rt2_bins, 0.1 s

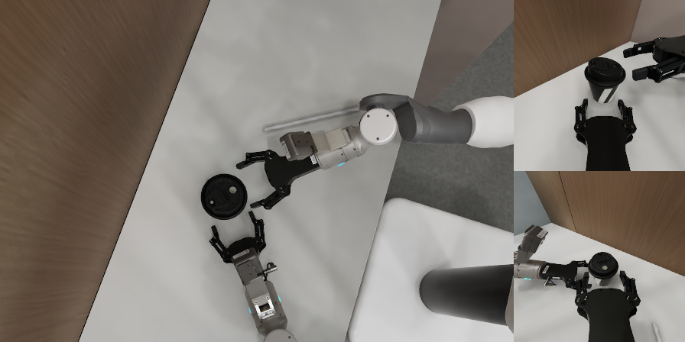R 583 -25 116, 75 57 -34, 60 -80 0, 72. L 594 48 36, 60 -74 -31, -77 -63 0, 72. Camera 517 133 1058, 6 -19 -98, -95 -30 0

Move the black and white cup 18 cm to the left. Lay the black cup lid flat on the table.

0 131 131 127 128 128 128 0 131 123 127 128 128 128 0
